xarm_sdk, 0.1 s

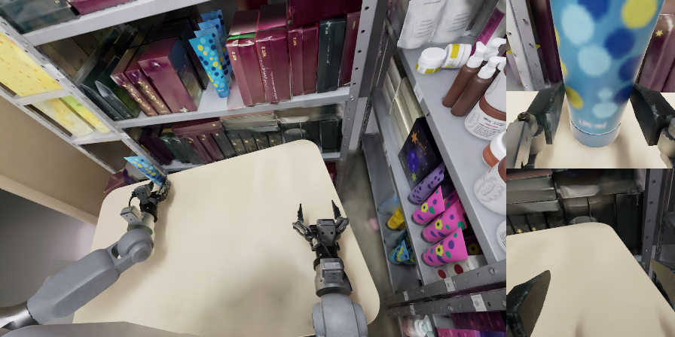R 424 -209 88, 95 14 -26, 15 -99 1, 88. L 517 395 49, 93 28 -26, 28 -96 0, 53. Camera 148 -206 728, 51 27 -82, 14 -96 -23
right.set_servo_cartesian([423.6, -208.8, 88.4, 177.4, -74.7, 11.3])
right.set_gripper_position(850)
left.set_servo_cartesian([517.2, 394.6, 49.4, -179.0, -75.2, 15.6])
left.set_gripper_position(511)

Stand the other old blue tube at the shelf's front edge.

left.set_servo_cartesian([518.0, 394.2, 52.1, -179.3, -75.4, 15.7])
left.set_gripper_position(114)
